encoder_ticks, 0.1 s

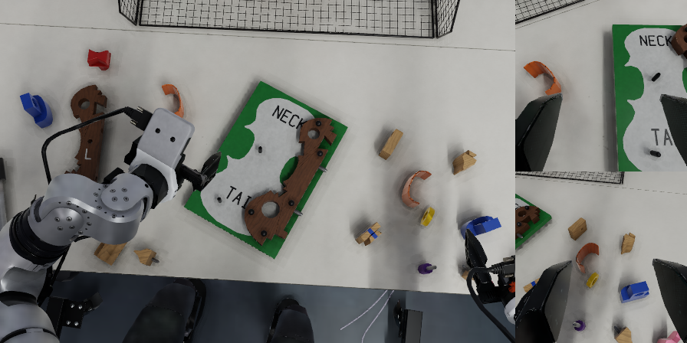R joints -4 -55 -44 -22 34 66 49, 279 -296 171, 81 29 -50, 34 -94 0, 61. L joints -41 46 -11 -25 -108 66 65, 323 95 124, 72 -24 -65, -31 -95 1, 70. Camera 144 -33 823, 22 5 -97, 21 -98 0
1999,1423,1547,1800,2437,2801,2604,61,1581,2568,1922,1765,815,2797,2783,70

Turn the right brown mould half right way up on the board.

1999,1423,1547,1801,2437,2800,2604,60,1515,2457,1821,1826,870,2763,2837,70
